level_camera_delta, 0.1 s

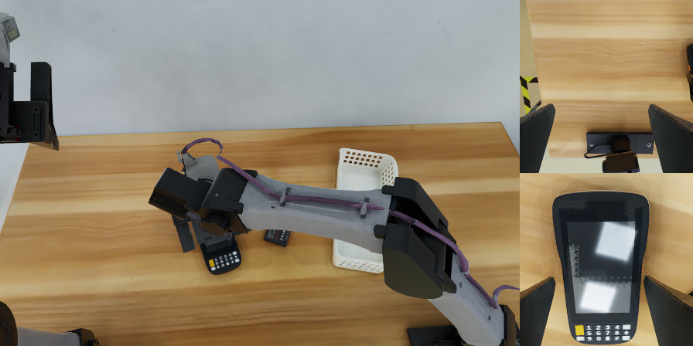R -64 689 288, -16 89 43, 94 0 35, 83. L -314 418 305, -4 88 47, 100 1 7, 87. Camera 725, 4 85 53, 100 -4 0

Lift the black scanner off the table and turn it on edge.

R502511498500500498501 L500500500
